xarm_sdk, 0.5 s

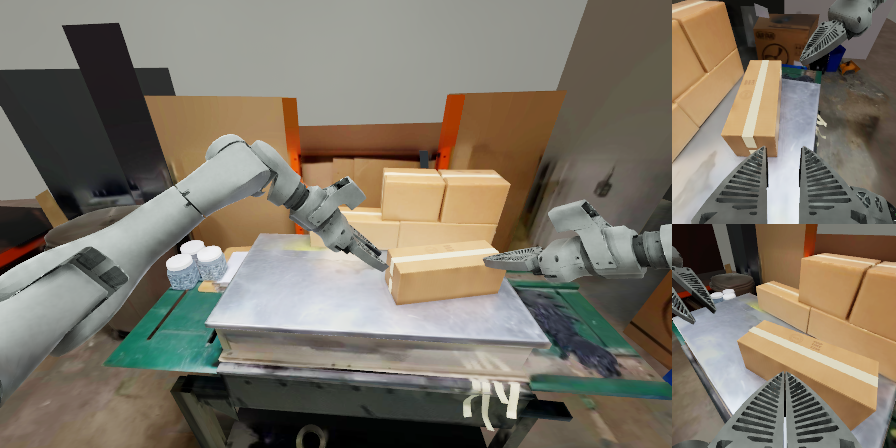R 557 -327 185, 64 51 -58, 63 -78 0, 0. L 571 -71 186, 11 -70 -71, -99 -15 0, 43. Base. Camera 60 28 576, 87 0 -50, -1 -100 -1
right.set_servo_cartesian([557.0, -327.1, 185.2, 179.8, -54.8, 38.9])
right.set_gripper_position(0)
left.set_servo_cartesian([571.4, -71.2, 186.5, -180.0, -45.1, -81.2])
left.set_gripper_position(305)
base.move(0.0, 0.0, 0.0)

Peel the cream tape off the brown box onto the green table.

right.set_servo_cartesian([556.9, -326.9, 185.0, 179.9, -54.8, 38.9])
left.set_servo_cartesian([571.4, -71.2, 186.6, -180.0, -45.1, -81.1])
left.set_gripper_position(317)
base.move(18.6, -15.8, 0.0)
